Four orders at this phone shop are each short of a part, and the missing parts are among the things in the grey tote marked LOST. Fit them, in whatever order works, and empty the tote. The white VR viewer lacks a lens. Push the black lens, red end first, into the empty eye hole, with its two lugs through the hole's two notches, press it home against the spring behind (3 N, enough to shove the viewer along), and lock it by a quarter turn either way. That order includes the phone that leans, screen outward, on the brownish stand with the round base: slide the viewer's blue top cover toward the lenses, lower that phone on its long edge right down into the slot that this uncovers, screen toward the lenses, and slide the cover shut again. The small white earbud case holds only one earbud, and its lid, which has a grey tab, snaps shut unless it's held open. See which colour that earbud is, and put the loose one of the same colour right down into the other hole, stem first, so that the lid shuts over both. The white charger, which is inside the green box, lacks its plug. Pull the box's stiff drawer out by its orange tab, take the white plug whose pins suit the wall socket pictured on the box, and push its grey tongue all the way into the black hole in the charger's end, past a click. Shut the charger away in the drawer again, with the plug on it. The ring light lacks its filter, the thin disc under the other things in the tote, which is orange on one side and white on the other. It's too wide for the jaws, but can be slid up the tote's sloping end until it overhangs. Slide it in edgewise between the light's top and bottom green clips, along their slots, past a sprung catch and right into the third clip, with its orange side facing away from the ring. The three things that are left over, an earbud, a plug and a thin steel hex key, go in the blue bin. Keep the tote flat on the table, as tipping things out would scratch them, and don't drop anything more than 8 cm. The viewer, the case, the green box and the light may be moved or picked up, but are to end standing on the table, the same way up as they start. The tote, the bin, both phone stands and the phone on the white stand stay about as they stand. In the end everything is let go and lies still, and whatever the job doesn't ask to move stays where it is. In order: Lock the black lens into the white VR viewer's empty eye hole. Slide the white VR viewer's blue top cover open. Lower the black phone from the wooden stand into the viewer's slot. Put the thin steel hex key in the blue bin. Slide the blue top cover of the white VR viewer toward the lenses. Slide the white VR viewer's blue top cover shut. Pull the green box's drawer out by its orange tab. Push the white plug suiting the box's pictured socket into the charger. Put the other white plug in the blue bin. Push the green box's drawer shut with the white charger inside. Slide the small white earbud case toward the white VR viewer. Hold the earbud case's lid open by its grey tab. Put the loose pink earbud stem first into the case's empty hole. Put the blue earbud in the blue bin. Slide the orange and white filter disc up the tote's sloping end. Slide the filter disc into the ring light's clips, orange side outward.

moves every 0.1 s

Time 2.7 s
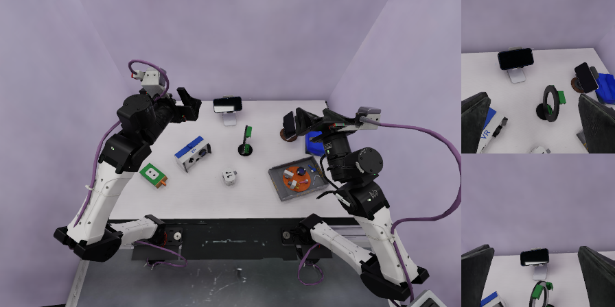C559 R562608359485471594593528523087 L470618375532510594592472472087

R503512501495499498500 L497515503495502502485
R507524503490498495500 L495530506489503503485
R508531503487497494500 L493539508486504504489
R507535501485495493500 L495546508483506505485
R502536498484492493500 L498550508482508505486
